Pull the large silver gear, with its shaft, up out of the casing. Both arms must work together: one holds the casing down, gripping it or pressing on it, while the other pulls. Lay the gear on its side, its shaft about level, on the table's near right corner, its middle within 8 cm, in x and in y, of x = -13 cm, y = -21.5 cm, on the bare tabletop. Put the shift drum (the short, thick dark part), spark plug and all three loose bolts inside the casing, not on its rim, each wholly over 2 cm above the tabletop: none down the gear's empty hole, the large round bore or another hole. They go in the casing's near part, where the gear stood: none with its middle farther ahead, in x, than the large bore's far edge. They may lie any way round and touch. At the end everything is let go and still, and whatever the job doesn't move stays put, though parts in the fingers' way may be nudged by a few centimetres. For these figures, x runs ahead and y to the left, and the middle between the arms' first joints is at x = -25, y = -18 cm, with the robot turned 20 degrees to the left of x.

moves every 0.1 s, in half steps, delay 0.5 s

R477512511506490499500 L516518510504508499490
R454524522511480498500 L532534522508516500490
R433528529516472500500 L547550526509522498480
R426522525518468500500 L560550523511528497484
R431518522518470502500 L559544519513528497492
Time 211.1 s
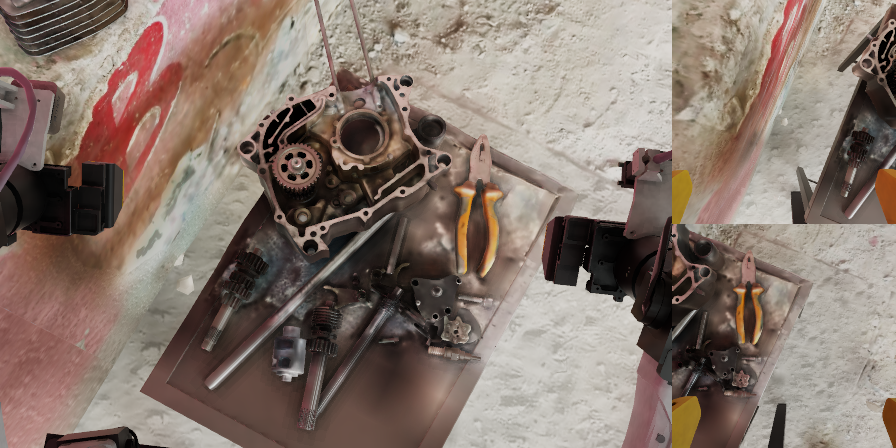C574 R563694298504589546600501490094 L427692313505587549600499491094

R429518522518470502500 L561544519514530495483
R426520523519468505500 L563546521514532495484
R427518521519468505500 L563548519512532495492
R427518521519468505500 L565550520512532495483
R424520523519466507500 L567548522512534493483
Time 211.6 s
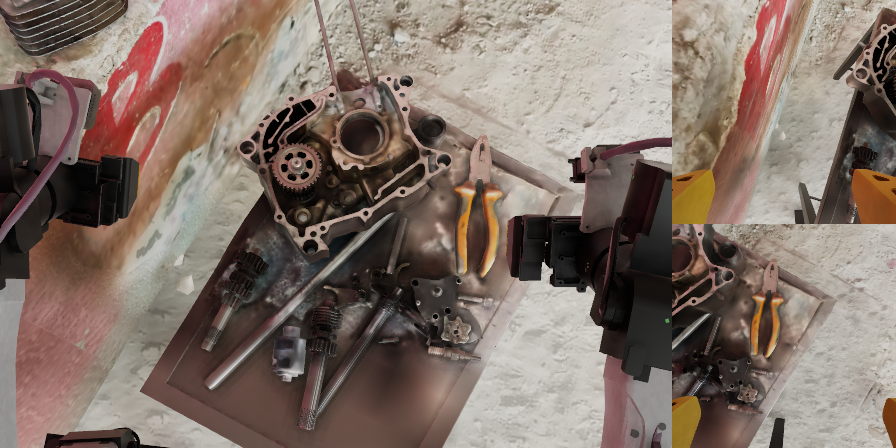C574 R554701304498586552600500504094 L432701320509584553598500482070

R427520519517466506500 L565548520510534492492
R425520519517466506500 L565554520508534492485
R423518522517464506500 L567562522508534492485
R425518521517466508500 L565562520506534491492
R425524521514466510500 L563564519506534491486
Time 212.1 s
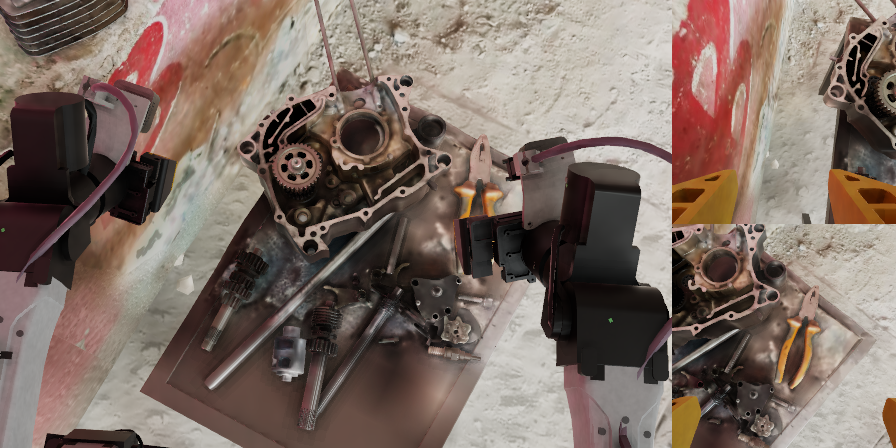C574 R541708310486579559597500522094 L443712327520578559594501466042

R423534522512464509500 L565564522506534491486
R423536520510464509500 L563564519506534491493
R423536518510464509500 L561566519504534491489
R422536518510462511500 L559566520507534489490
R424536516510462511500 L557566520507532489500
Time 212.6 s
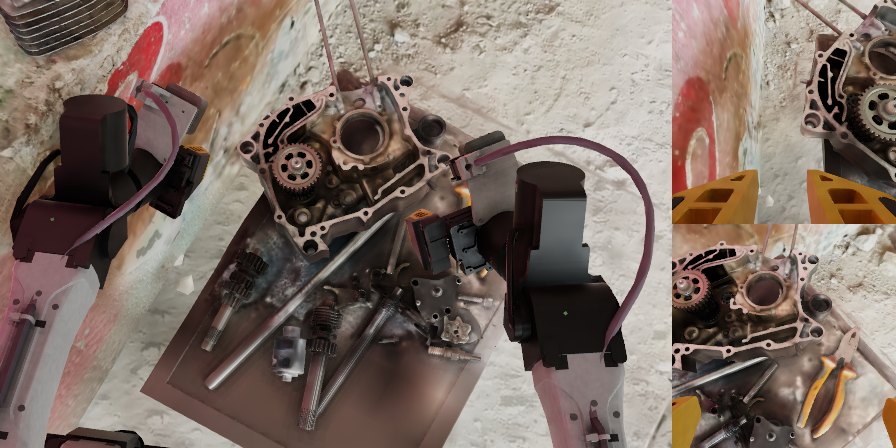C574 R528713316471571564591500541094 L454723335534571562587501451020

R422540516510460511500 L543546502502526492500
R420542517510460511500 L529524491499518496500
R425540513508462510500 L521502489501514496500
R425544511507460512500 L518498492501510496500
R427544511507460512500 L516498492500510498500
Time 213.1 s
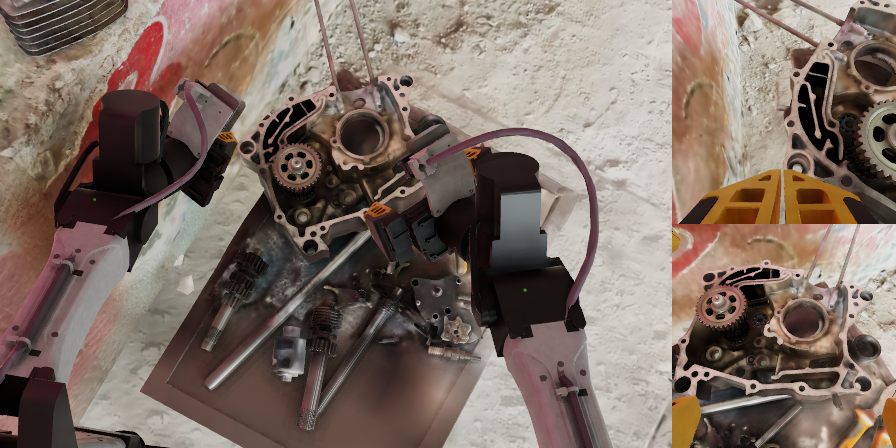C574 R515721323455564563582500558094 L463736343547564561578502438000

R430542508505462512500 L516498494500508498500
R447528497504470507500 L512500495500508498500
R455516499506474508500 L507500496
R458510504508476508500
R458516504506476508500
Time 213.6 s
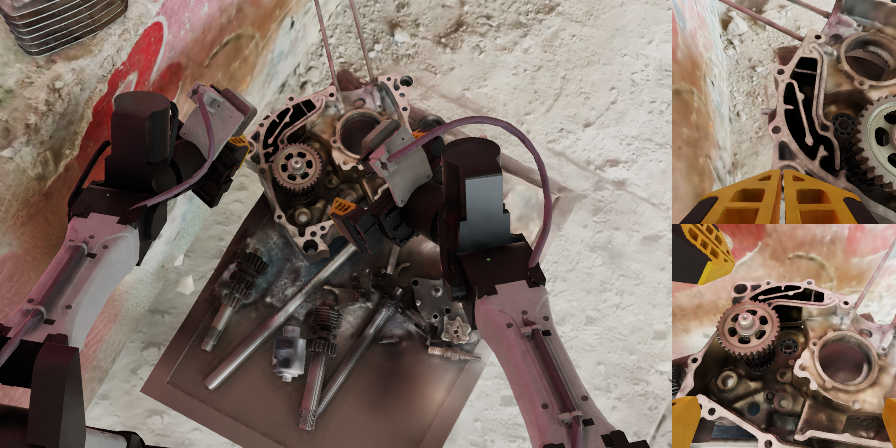C574 R503730329439556556568500573094 L466740344552563557574500433000

R462510503506478508500
R466498506508480508500
R467492508509482506500
R467490508509484506500
R466484512511484507500
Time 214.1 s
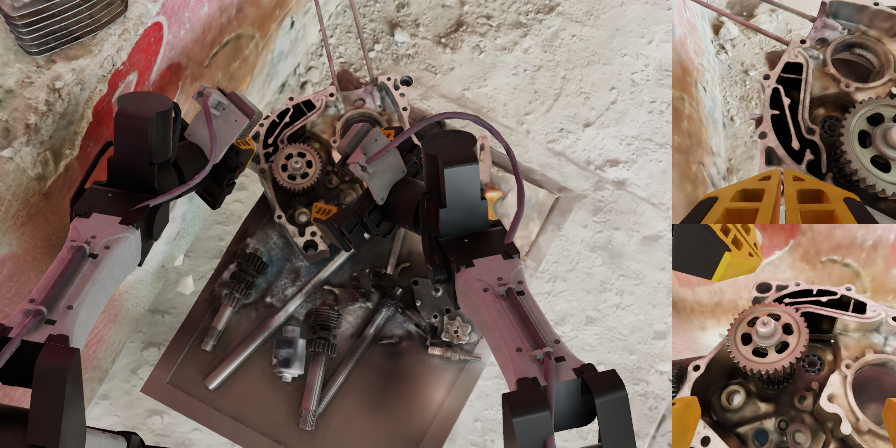C574 R496739331430554547557502582094 L468740343555563556572499430000

R468482515513484507500
R470480515511486507500
R474478512511488507500
R477474511511490507500
R479472511509492504500
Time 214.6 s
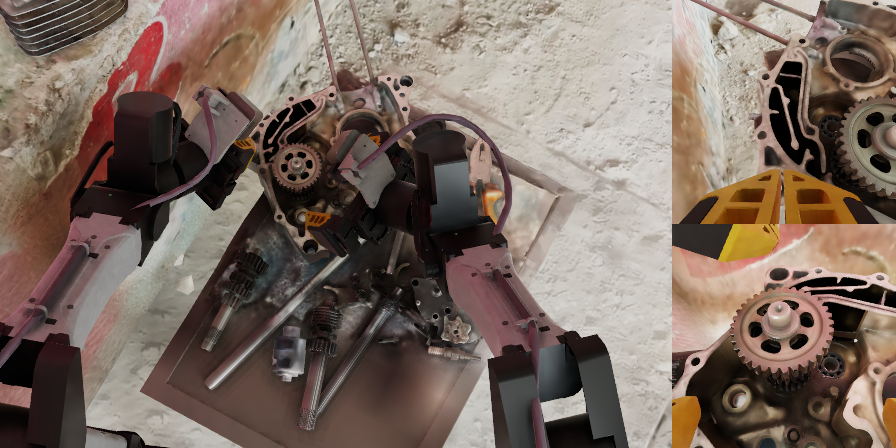C574 R493744330426553541551504586094 L468740343555563555572499430000

R481474510509492504500
R481474510509492504500
R486482505505494503500
R491490504
R495494503
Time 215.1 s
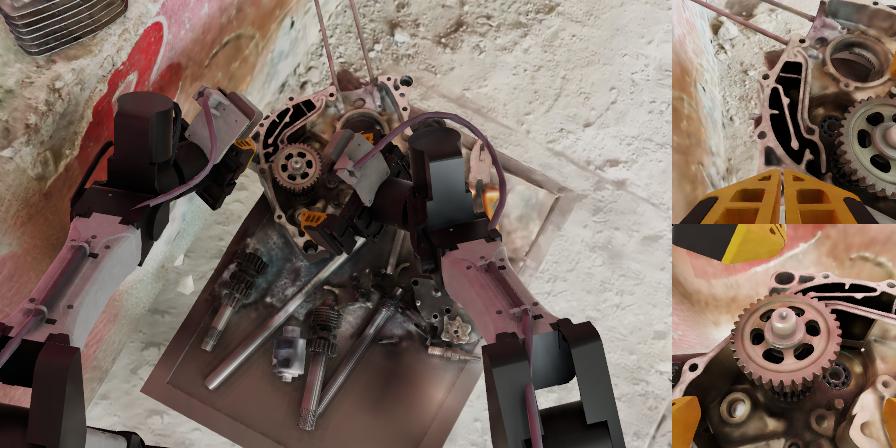C574 R491745331424551540548504587094 L468740343555563555572499430000

hold
hold
hold
hold
R491510504500500500482 L508518502
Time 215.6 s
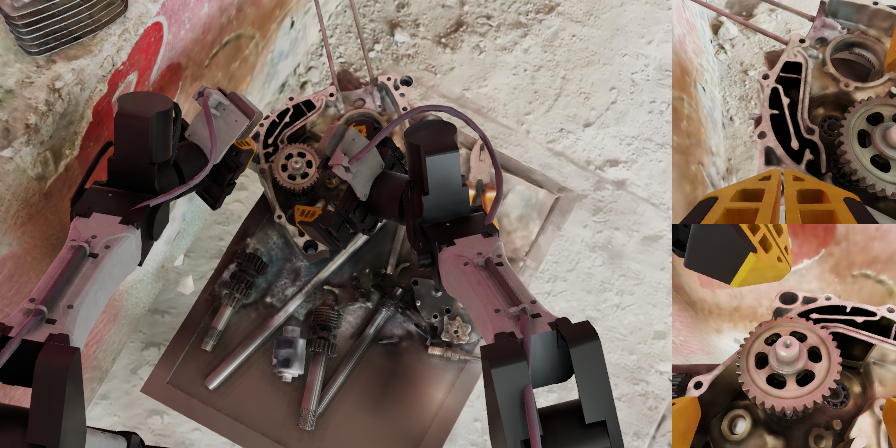C574 R489742332422549539545502589094 L468740343555563555572499430000

R480520505500498500482 L516534502500502500500
R469526511500498500491 L516544502
R466526514 L510548500
R471516518 L498546493493496504500
R477508519496506499500 L491550486488494507500
R487504518496508499500 L485558478484494508500
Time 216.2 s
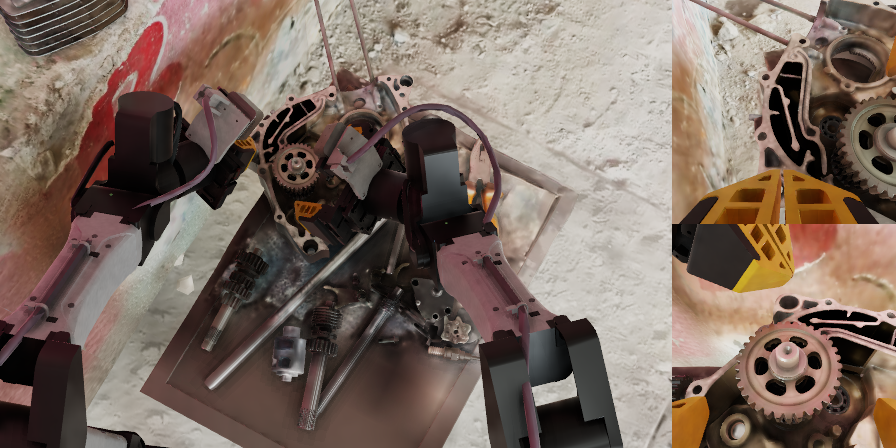C574 R488742333421548539544501590081 L468741343555562556571500430000

R492502515496508499500 L482574471479492511500
R500504510496508499500 L482572471479492509500
R504504509496508499500 L482572471479492509500
R506506508496508499460 L482572471479492511500
R506506508496508499460 L482572471479492511500
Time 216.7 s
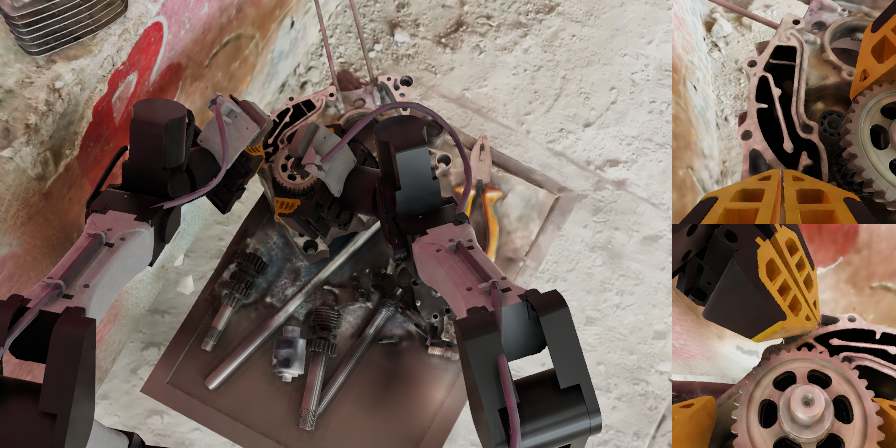C574 R480746334419547536541500591077 L470747343556563554570499429000

R505508503494506499460 L482570471479492511500
R506508501496506499460 L482570471479492511500
R504506501496506499460 L482570471479492509500
R501476504502502500490 L482570471479492509500
R497446505507500504490 L482570471479492511500
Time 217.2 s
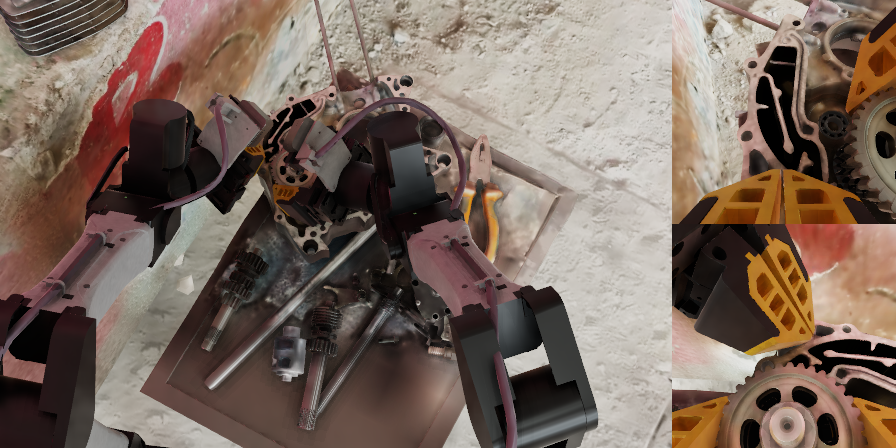C574 R479745336420547537542500591056 L470747343556562555570500429000

R495438505511498505490 L482570471479492511500
R493410504515496508490 L482570471479492511500
R490380506520494511490 L482570471479492511500
R490370506521492513490 L482570471479492511500
R489342502525492516490 L482570471479492511500
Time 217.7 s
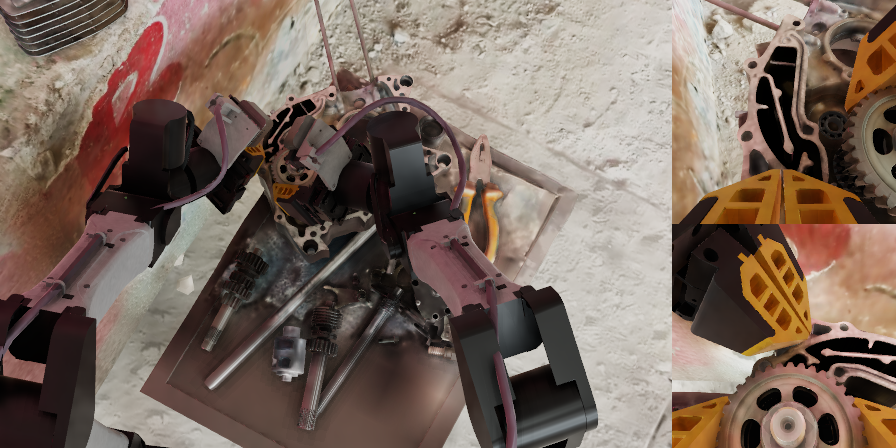C574 R479745336421548537543502590056 L470747343556562555570500429000

R489344502527490517490 L482570471479492511500
R490348500529490517490 L482570471479492511500
R488330499530490520490 L482570471479492511500
R487340501528490519490 L482570473479492511500
R487344501530490520490 L482570473479492511500
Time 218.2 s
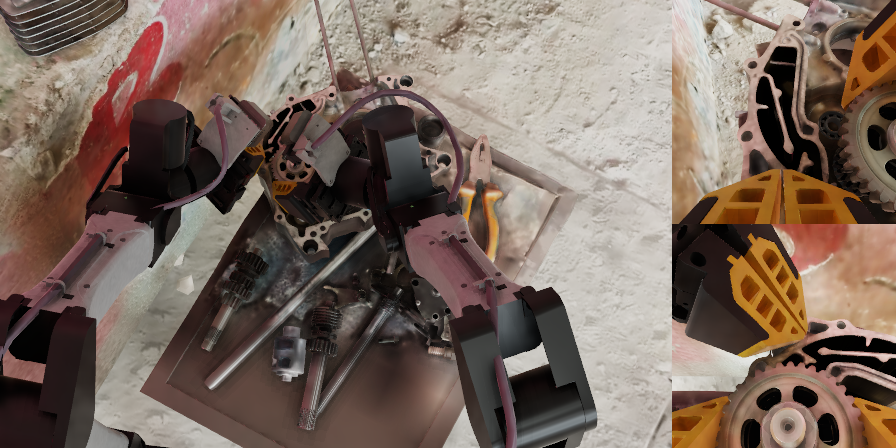C574 R479745337423552537545504589056 L470747343556562555570500429000

R485354501530490520490 L482570471479492511500
R487360501530490520490 L482570471479492511500
R488332499529490517490 L482570473479492511500
R488332499529490517490 L482570473479492511500
R488342497531492518490 L482570471479492511500
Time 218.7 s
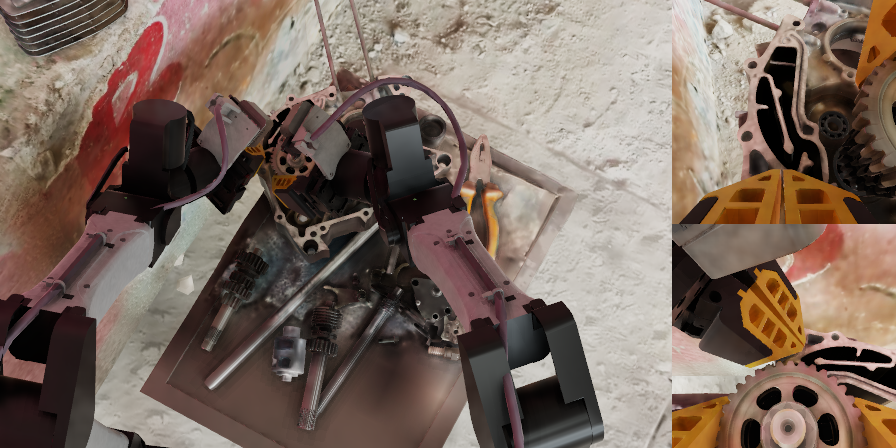C574 R480740337423553537545504589056 L470747343556562555570500429000

R489342495527492517490 L482570471479492511500
R492366492521494513490 L482570471479492511500
R491348494517502504490 L482570473479492511500
R491354496521500505490 L482570471479492511500
R490330498522506501490 L482570473479492511500
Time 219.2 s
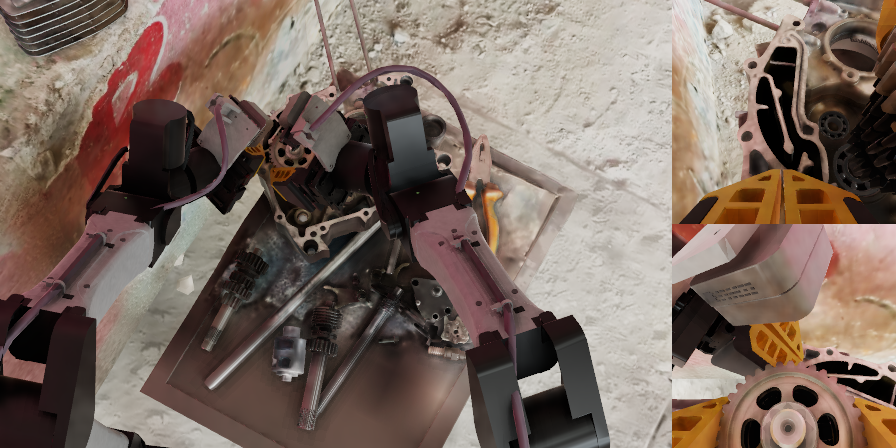C574 R479732337423551537545503589056 L470747343556562555570500429000

R492346500525504506490 L482570473479492511500
R496360499527504507490 L482570471479492511500
R499360496521510499490 L482570473479492511500
R503356488509518490490 L482570473479492511500
R504358483508524485490 L482570471479492511500
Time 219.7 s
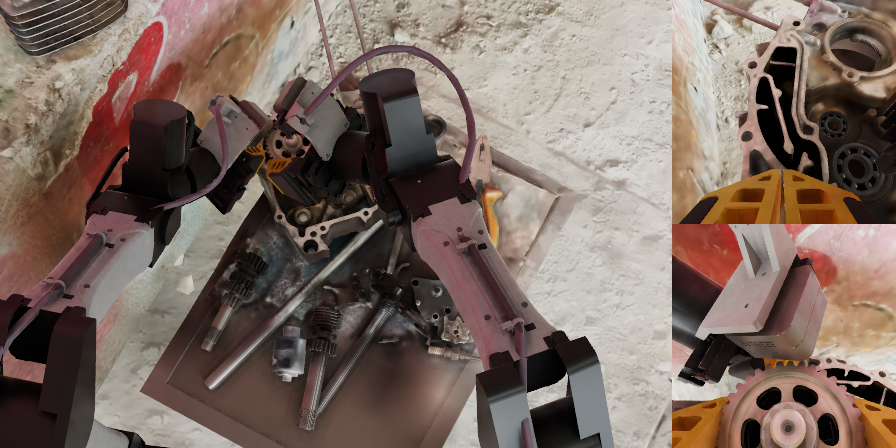C574 R479725336426556536547506588056 L470747343556562555570500429000

R508368485512528486490 L482570471479492511500
R521412472504530484490 L482570473479492511500
R532448461498532481490 L482570473479492511500
R539470452498532483490 L482570473479492511500
R539470448501530486490 L482570473479492511500
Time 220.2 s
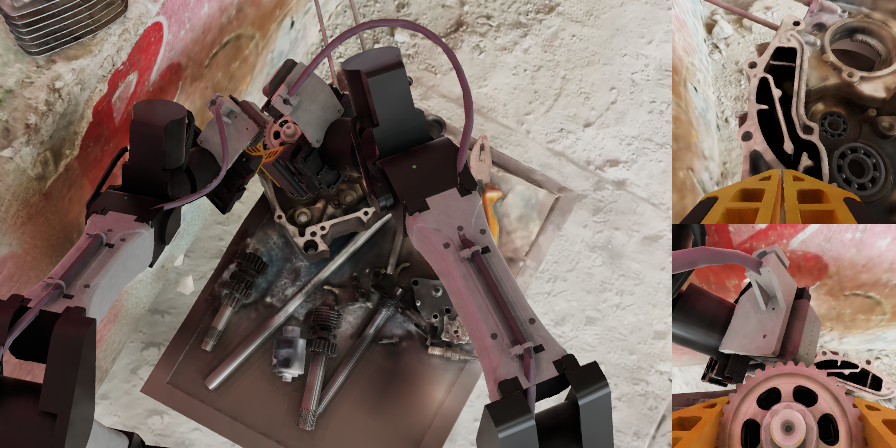C574 R480715334435567537553505584056 L470747343556562555570500429000

R537468449504526491490 L482570471479492511500
R541488442498524489490 L482570471479492511500
R541508442497524487490 L482570471479492511500
R541518440493524486490 L482570471479492511500
R542520436491524486490 L487550478484494508500
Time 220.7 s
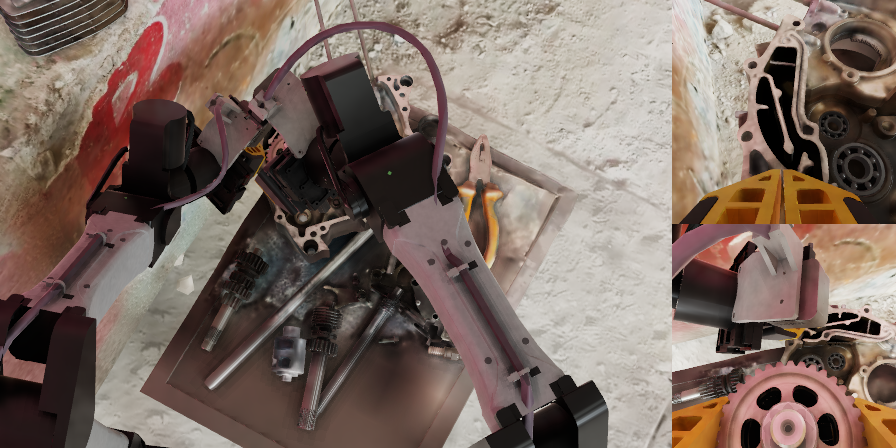C574 R482714327455581537567504574056 L470747343556562555570500429000

R542518438493524488490 L491528486488496505500
R541516440495524488490 L494512490493496504500
R542518438493524488490 L494484490495496503500
R542524436489524487490 L496458491498498501500
R542526438489524487490 L497436497504498499500
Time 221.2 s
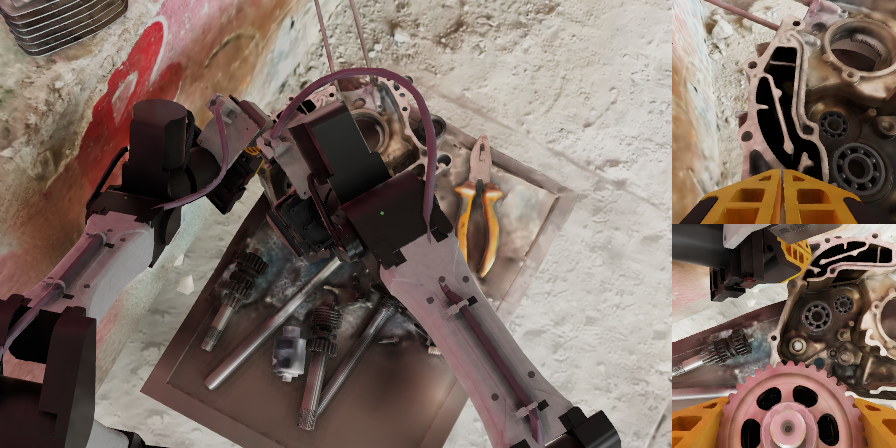C574 R488721316469589533576502565056 L470747343556562555570500429000

R542530438489522487490 L489418495508498500500
R542532436488522489490 L481398493512498501500
R542532436486522488490 L475386492516498500500
R543534432484522488490 L464392489516498502500
R543536432482522487490 L454406478511498505500
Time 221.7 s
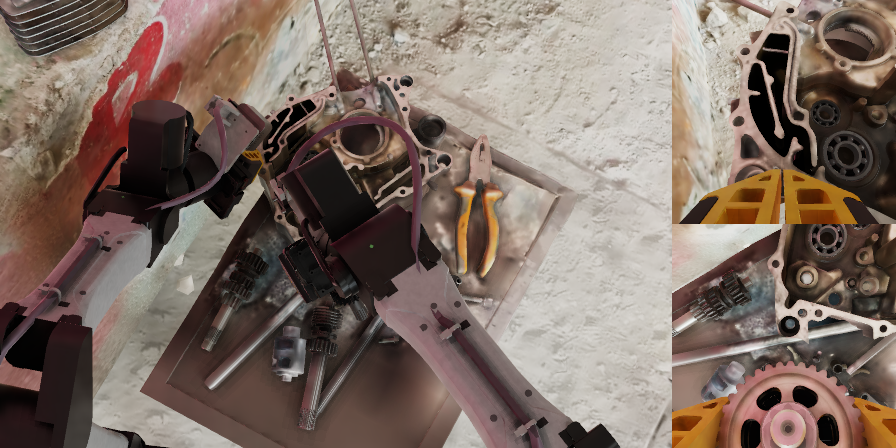C574 R493730303482596523583503555056 L470747340555566551570496429000

R541536432482520487490 L453418474511500507500
R542538430482520489490 L451416472511502507500
R540540429480520489490 L448416469511504507500
R535536432482518491490 L453420474513504507500
R531536433479518493490 L453420472513504507500
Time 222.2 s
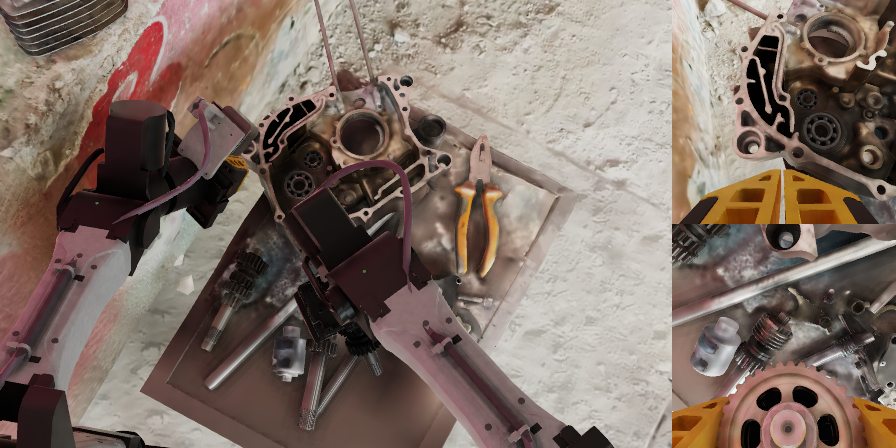C574 R499740291492599510590503544056 L465737333553570548571494430000

R531536433477518494490 L450422467510504509500
R528532437479518495490 L454424470513504507500
R527536441473520493490 L472436489517506504500
R524538444470520495490 L489452503518506502500
R522536452472518495490 L498464508515506499500
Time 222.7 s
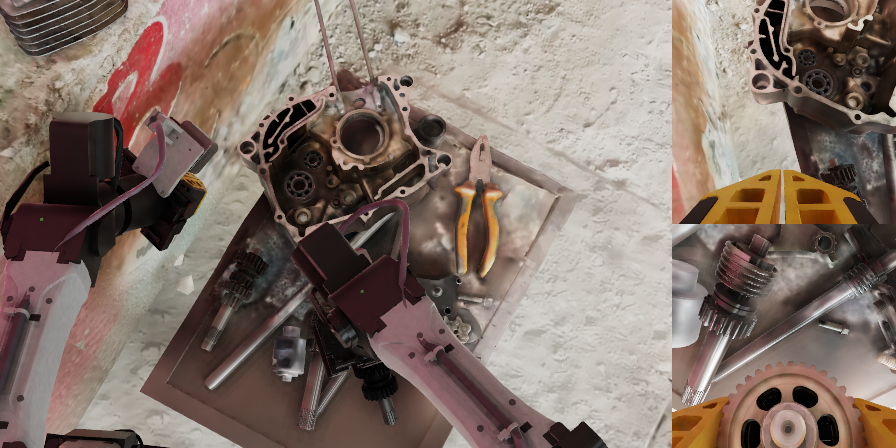C574 R505750279500600496595501532056 L454729323547576544573494432000

R522540454469518492490 L499466506513504499500
R522538462469520492490 L499466506513502499500
R521536466471520493490 L498466508511502498500
R520528468474516496490 L501472506511500498500
R518524469476514496490 L501482502506500499500
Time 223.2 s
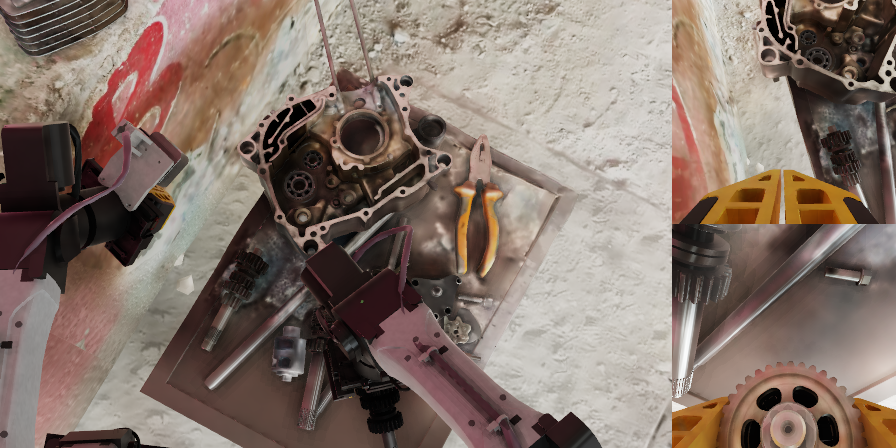C574 R508756271502598483597502522056 L447722318545579543573496431000

R517522471476514496490 L500492500
R517524471474514496490
R517522473474514496490
R514518475476512496490
R512510478482510498490
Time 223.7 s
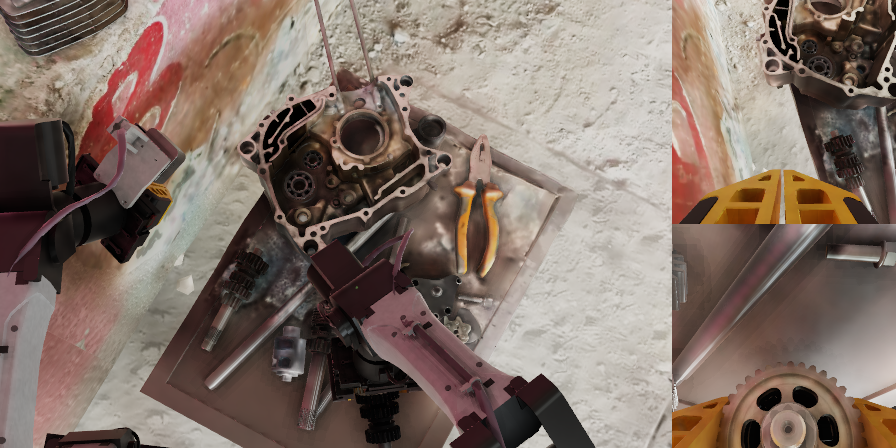C574 R508762268502596471599502513056 L447719319545577546572499430000

R509502482488508499490
R506498483490506500490
R508498483490506500490
R508498483490506500490
R508498483490506500490
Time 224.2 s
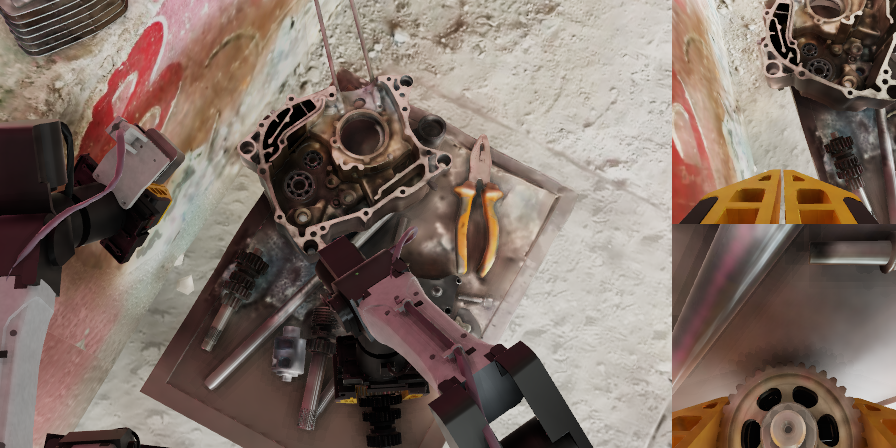C574 R510766267503592461600500507056 L447718319545576546572500430000

R508498483490504500490
R508498483492502498490
R505500487494500499490
R505502489
R506502491
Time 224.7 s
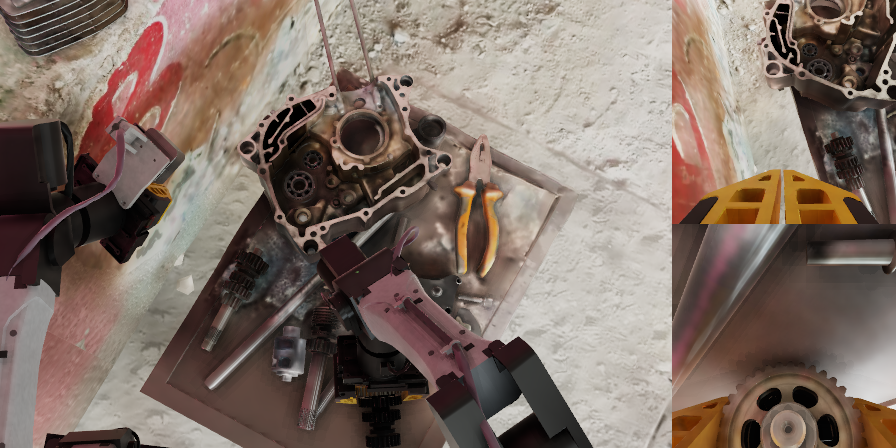C574 R510767267502592460600500505056 L447718319545576546572500430000

R506502491
R504502493
R503500497
hold
hold
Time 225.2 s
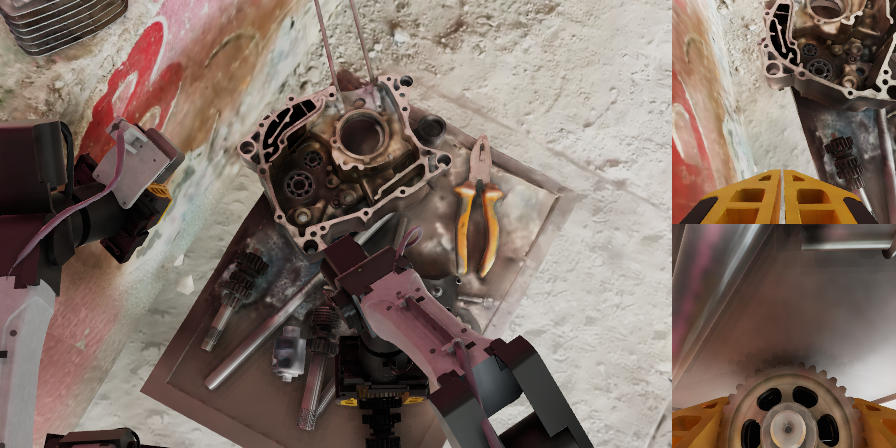C574 R510766266501591458600501504056 L447718319545576546572500430000

hold
R500500500500500500515
R500500500500500500515
R500500502500500500513
R500504510506498499500
R502506511506498499500
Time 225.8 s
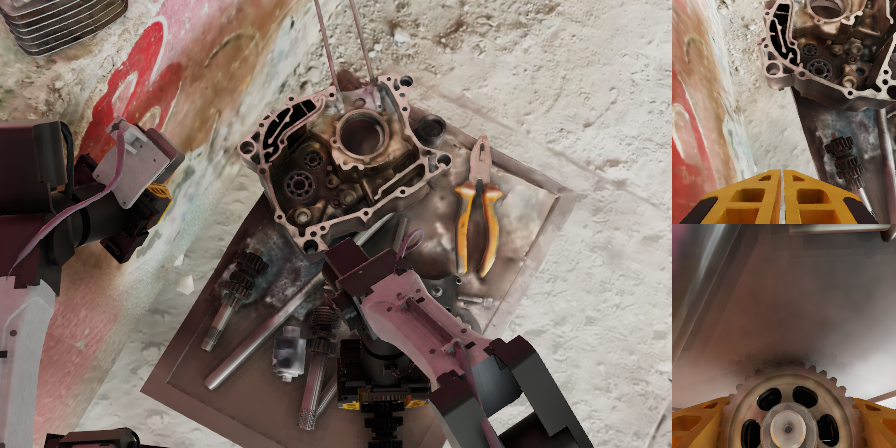C574 R511767265502590457600500504056 L447718319545576546572500430000

R502504511506498499500
R504476509513488499500
R504448509518478500500
R501418513526466502500
R496402517532456506500
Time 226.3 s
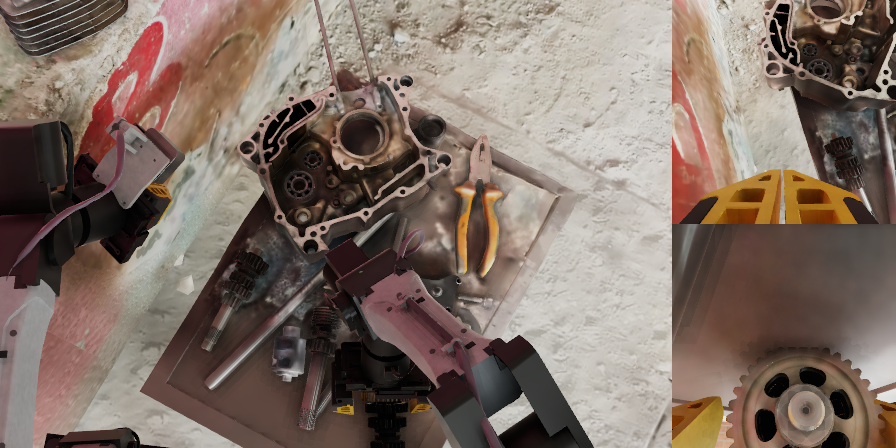C574 R510766263501589454600501503069 L447718319545576546572500430000

R499410522535452509500
R507424522535450509500
R517444525533450508496
R521458526533448508500
R528472527531446510493
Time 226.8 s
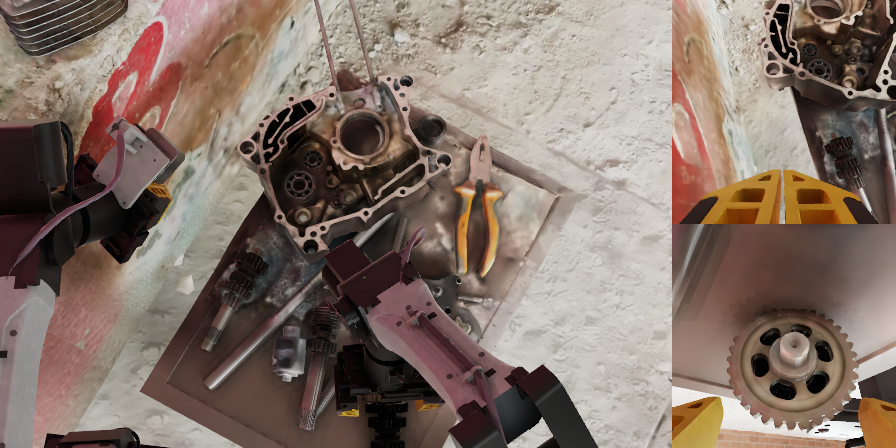C574 R512758263504591460599500511069 L447718319545576546572500430000

R535484525529446509495
R544502521527446509493
R548516522524448510495
R553524521522446510492
R553530521520444511494
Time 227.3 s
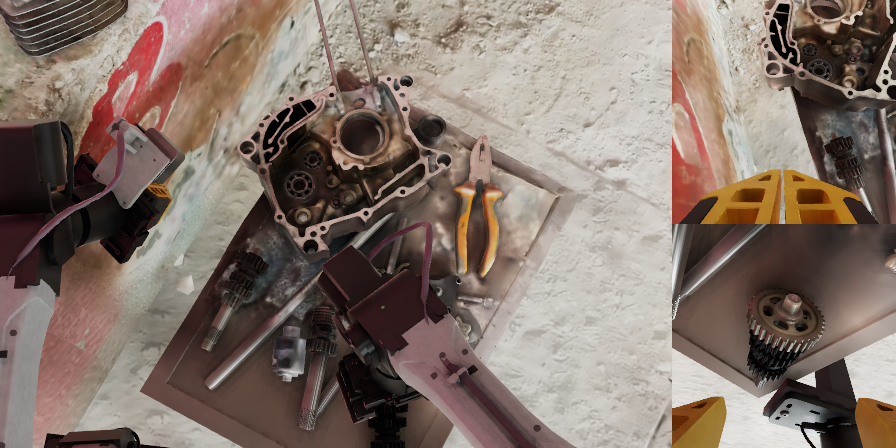C574 R514745266505598481592503538065 L447718319545576546572500430000

R553534519519442513492
R549538518517440514494
R544538515516438518492
R538538511513436522494
R531534510513438524492
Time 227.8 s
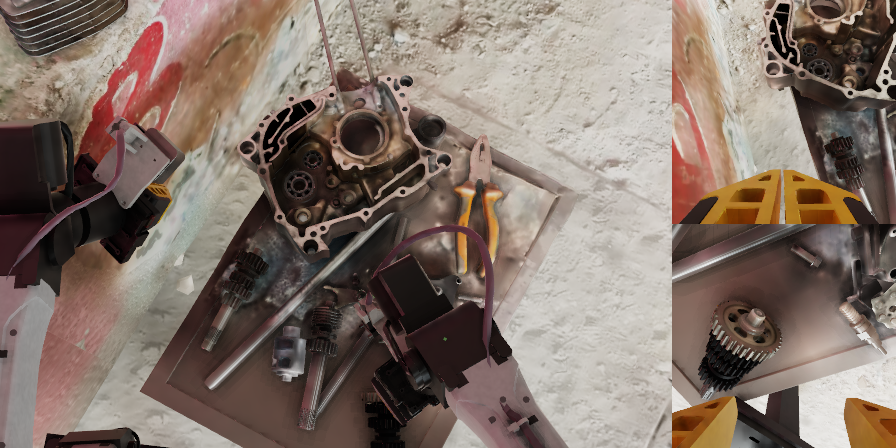C574 R522746271497600500578502562053 L447718319545576546572500430000

R520530509511440523494
R513528507509446521500
R500520502506460516500
R498516500504466515494
R498516501504472515494
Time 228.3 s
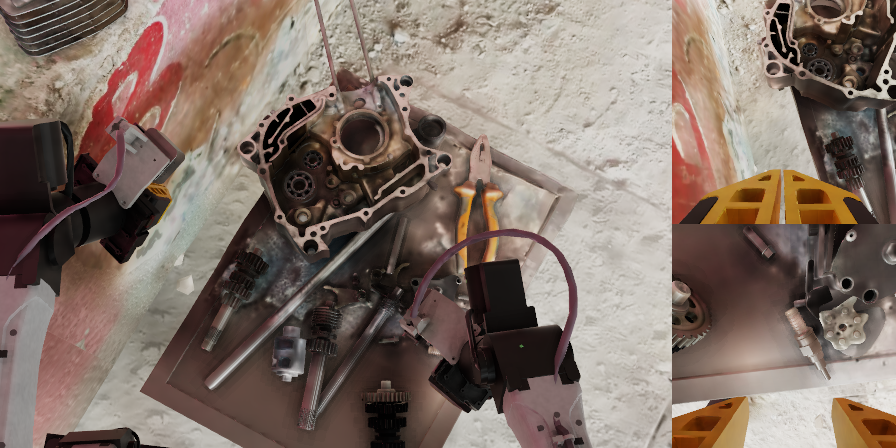C574 R534754276486598510560500580040 L447718319545576546572500430000

R501518502503476513500
R500516502503478513500
R500516502503480513500
R501516502503482513500
R500514502503482513500
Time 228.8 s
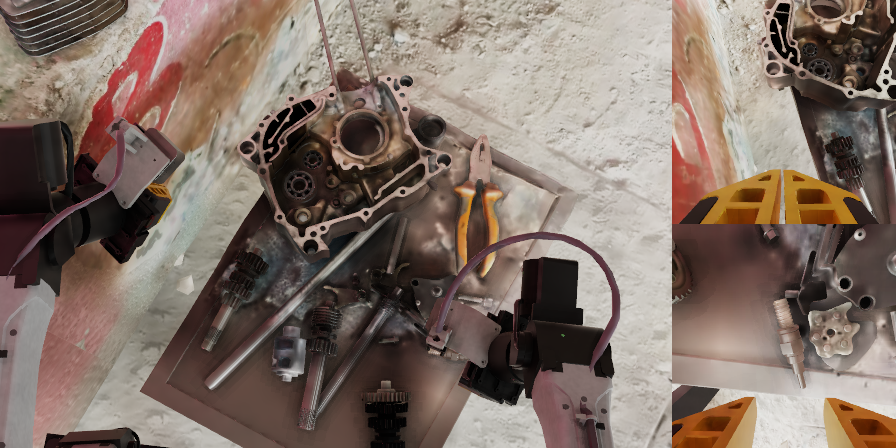C574 R539757278474596511540500592032 L447718319545576546572500430000

R496510501502486511500
R493504502502490507500
R491502502502494507500
R493502502501496504500
R493502502
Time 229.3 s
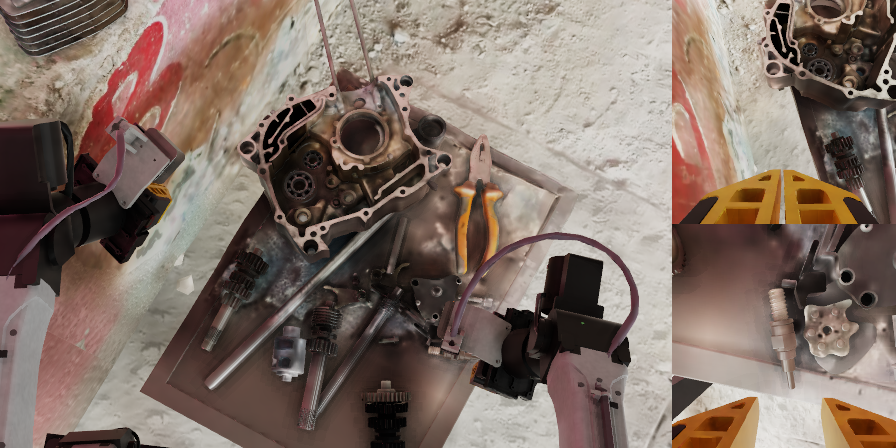C574 R541760279468594509531501595031 L447718319545576546572500430000

R493502502
R494502501
R496500501
hold
hold
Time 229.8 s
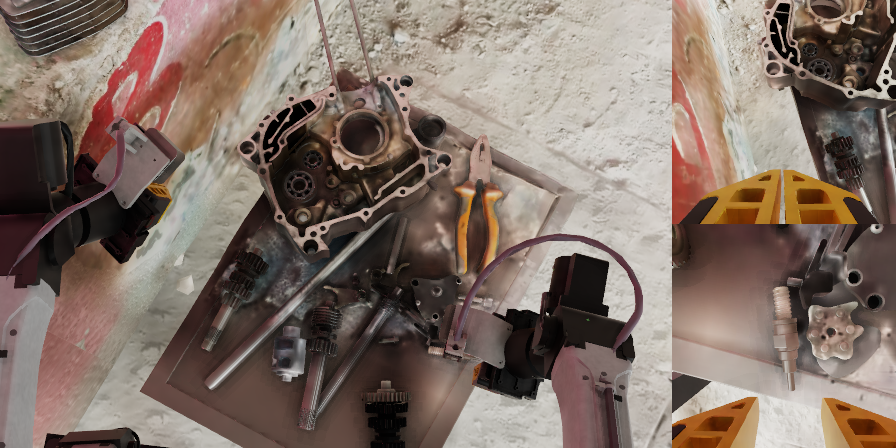C574 R541761279466594509527501596031 L447718319545576546572500430000

hold
hold
R505506495
R509512490
R506520491
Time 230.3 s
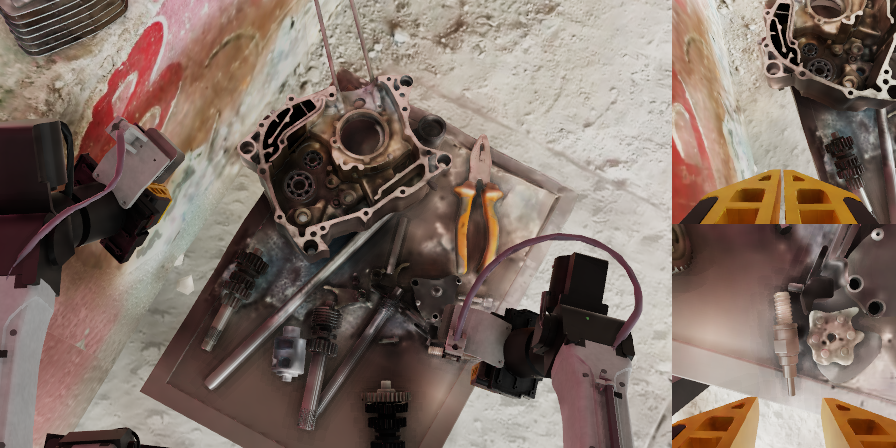C574 R541761279464593508526501597031 L447718319545576546572500430000

R498526489
R494528492
R490528491
R490526491
R488522491
R488520491493502502500
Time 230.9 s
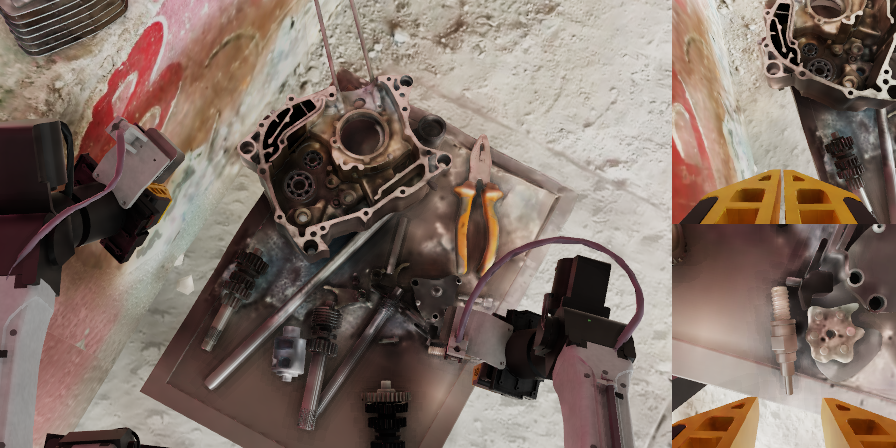C574 R541763280464593510526500597031 L447718319545576546572500430000

R488520491495502503500
R488520491496502501500
R486518488496502501500
R488512489494504501500
R491510487494504501500
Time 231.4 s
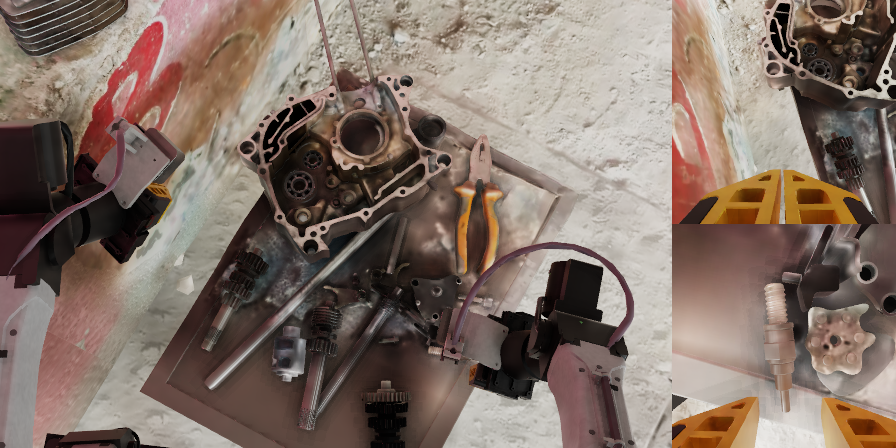C574 R541767280465593510525499597031 L447718319545576546572500430000

R493510486494502501500
R493510486494502501500
R493510486494502501469
R493510486494502501469
R500510490495502497491
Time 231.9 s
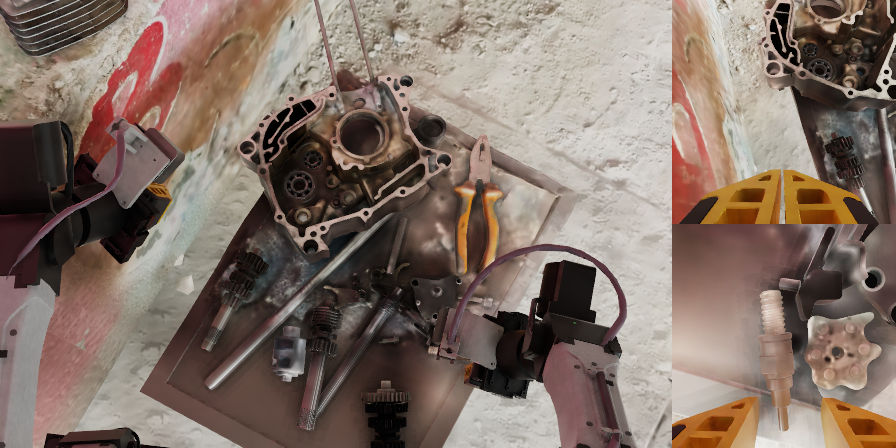C574 R540769281464593511526498597031 L447718319545576546572500430000

R500510490495502497494
R503510488495500497494
R503510488495500497494
R503510488495500497494
R503510488495500497494
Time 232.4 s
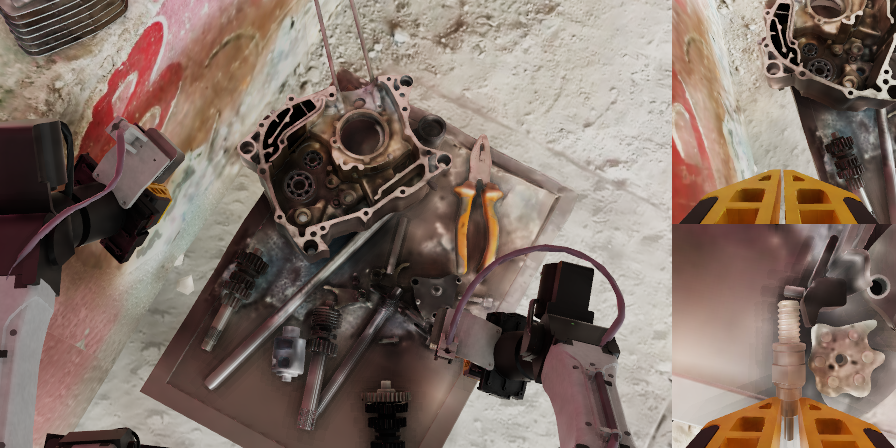C574 R539769280462592511526499597007 L447718319545576546572500430000

R503510488493500496494
R503510488495500497494
R503510488495500497494
R503510488495500497494
R503510488495500497494
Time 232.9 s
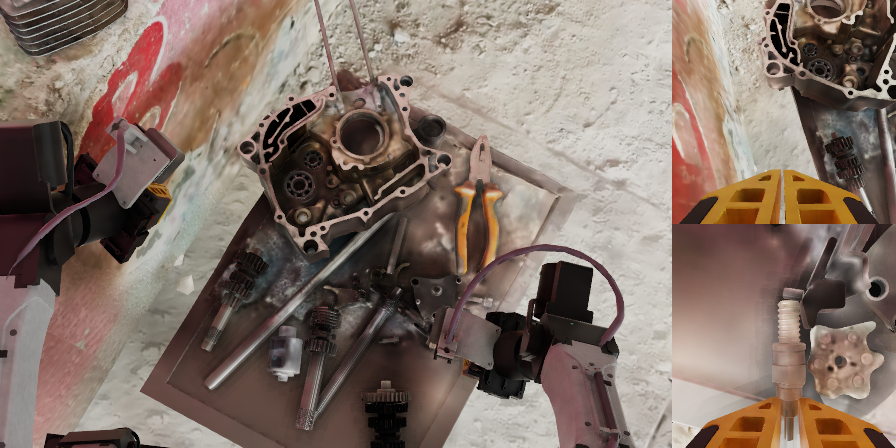C574 R539769280462592511526499596007 L447718319545576546572500430000

R503510488495500497494
R503482488493506494494
R503456488491510494494
R502418499494518490494
R506384528505524489494
R498368549507530487494
R490370551503536486494
R469384560499544487494
R454394569497552487494
R447420574495554488494
R448448570492554492494
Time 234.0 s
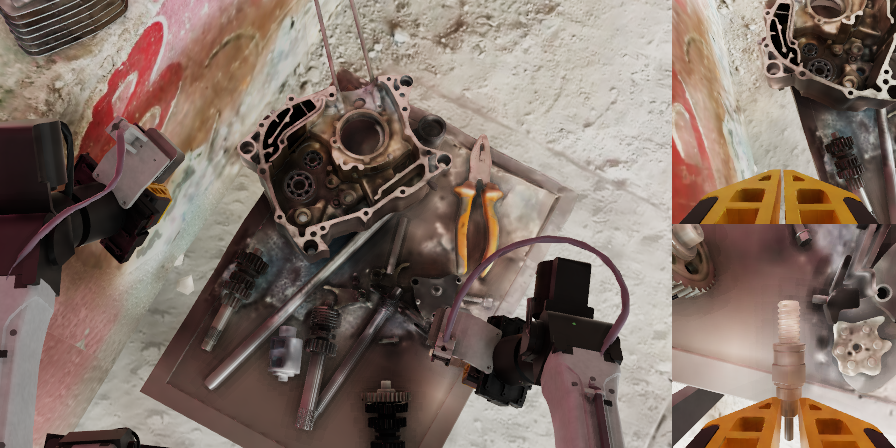C574 R537758277465594505532507594007 L447718319545576546572500430000

R451464564490552491494
R452470562492548492494
R449474568494546492494
R446478569496544493494
R444480569495542495494
